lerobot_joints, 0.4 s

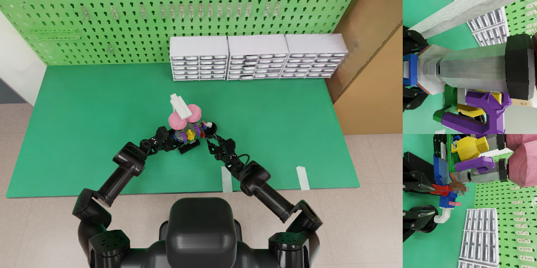R joints -21 -34 52 -93 -44 4 -11, 557 -55 138, 82 51 -25, 52 -85 -6, 34. L joints -33 38 -50 -78 34 9 -29, 574 94 129, 50 -77 -41, -86 -51 -8, 56. Camera 28 -7 1248, 45 0 -89, 0 -100 0
{"right_j1.pos": -21.2, "right_j2.pos": -34.4, "right_j3.pos": 51.9, "right_j4.pos": -92.7, "right_j5.pos": -44.5, "right_j6.pos": 3.9, "right_j7.pos": -11.1, "right_grip.pos": 32, "left_j1.pos": -32.9, "left_j2.pos": 38.3, "left_j3.pos": -50.3, "left_j4.pos": -77.9, "left_j5.pos": 33.6, "left_j6.pos": 8.7, "left_j7.pos": -29.3, "left_grip.pos": 52}

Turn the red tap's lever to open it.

{"right_j1.pos": -19.3, "right_j2.pos": -32.5, "right_j3.pos": 52.7, "right_j4.pos": -91.5, "right_j5.pos": -41.8, "right_j6.pos": -0.7, "right_j7.pos": -11.6, "right_grip.pos": 32, "left_j1.pos": -32.9, "left_j2.pos": 38.3, "left_j3.pos": -50.3, "left_j4.pos": -77.9, "left_j5.pos": 33.6, "left_j6.pos": 8.7, "left_j7.pos": -29.3, "left_grip.pos": 40}
